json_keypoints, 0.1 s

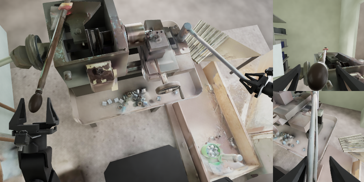R 414 -434 1046, 76 39 -52, 44 -90 -2, 41. L 445 406 1228, 94 -19 27, -20 -98 -1, 68. Camera 252 231 1797, 27 -20 -94, -26 -96 13
{"right": {"points": [322.8, -481.0, 1108.0, 400.8, -407.3, 1046.4, 427.6, -461.6, 1045.0]}, "left": {"points": [331.8, 428.8, 1195.6, 436.5, 362.7, 1227.1, 453.7, 448.7, 1228.4]}}

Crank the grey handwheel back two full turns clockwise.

{"right": {"points": [309.6, -467.8, 1139.5, 393.7, -397.1, 1082.2, 418.7, -453.6, 1082.4]}, "left": {"points": [299.6, 431.2, 1186.7, 406.1, 368.0, 1218.7, 421.1, 455.1, 1218.8]}}
